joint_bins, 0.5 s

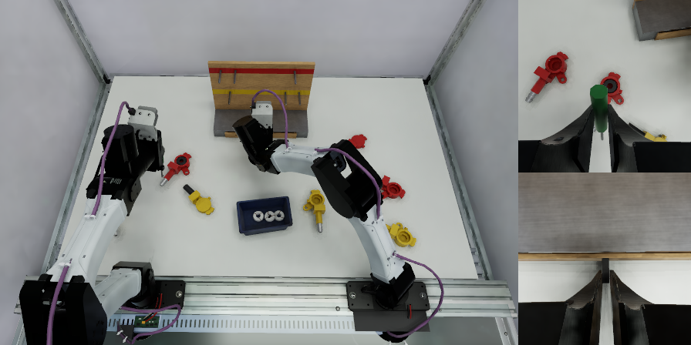R joints 44 131 88 3 37 26, 468 15 27, 86 -2 -51, -1 -100 2, 7. L joints -2 58 39 -9 6 3, 330 278 175, 87 -13 -47, -15 -99 -1, 15. Camera -174 16 938, 50 0 -87, 1 -100 0

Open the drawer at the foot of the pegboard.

136 115 106 133 134 134 0 128 128 128 128 128 128 0
